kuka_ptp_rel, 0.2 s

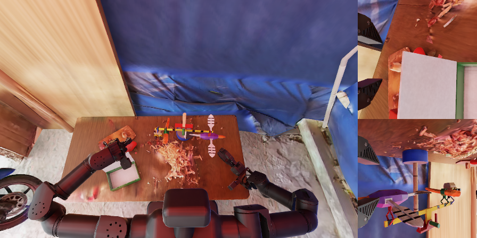R joints -14 -77 69 -99 38 -4 -50, 402 -245 117, 76 65 1, 0 -2 100, 61. L joints -90 86 -95 -125 -45 -15 -63, 454 365 179, 57 12 -81, -36 92 -12, 63. Camera 64 8 1268, 45 1 -90, -1 -100 -1

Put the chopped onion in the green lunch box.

R: GRIP(61.9)
L: PTP_REL {A1 -0.41, A2 -0.74, A3 0.23, A4 6.25, A5 3.94, A6 -4.30, A7 -0.04}
L: GRIP(63.8)
